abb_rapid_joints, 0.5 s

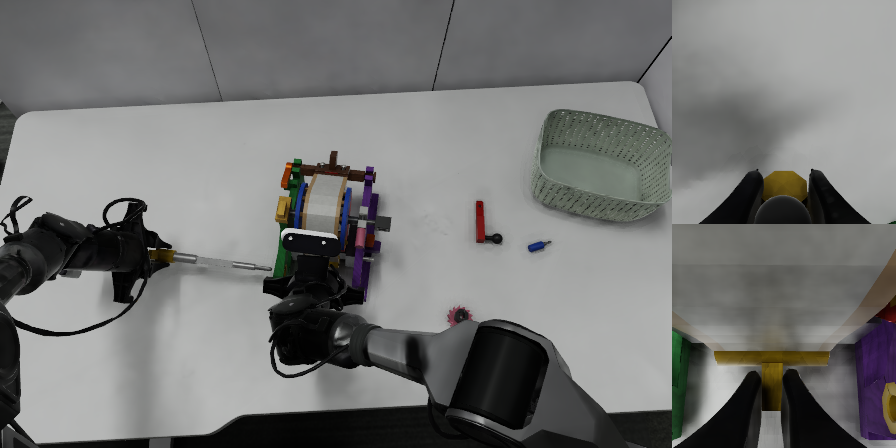R joints 63 129 -84 -50 50 106, 318 40 45, 60 -10 -79, -17 -99 0, 9. L joints 13 105 -52 -43 33 -30, 359 289 53, 30 -32 -90, 92 -17 36, 20. Camera 14 11 861, 43 0 -90, -4 -100 -2
T_ROB_R: MoveAbsJ [63.1,129.5,-84.0,-50.1,50.4,105.8], vmax, fine, tool0;
T_ROB_R: g_MoveTo 9.1;
T_ROB_L: MoveAbsJ [13.0,104.6,-52.0,-43.3,33.0,-30.4], vmax, fine, tool0;
T_ROB_L: g_MoveTo 19.9;

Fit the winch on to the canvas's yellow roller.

T_ROB_R: MoveAbsJ [66.3,127.8,-82.4,-49.2,52.3,107.6], vmax, fine, tool0;
T_ROB_R: g_MoveTo 0.0;
T_ROB_L: MoveAbsJ [14.0,99.9,-57.2,-31.6,43.8,-43.0], vmax, fine, tool0;
T_ROB_L: g_MoveTo 0.0;
